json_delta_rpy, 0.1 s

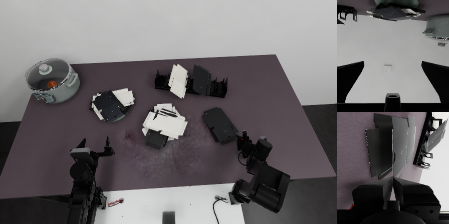R 291 -377 51, 85 16 -51, 48 17 86, 0. L 243 319 183, 99 0 -14, -1 100 -9, 106. Camera -97 -3 986, 51 -1 -86, -3 -100 -1

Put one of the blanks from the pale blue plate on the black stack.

{"right": {"rotation": {"roll": -0.1, "pitch": -0.2, "yaw": 0.0}, "grip": 0.38}}
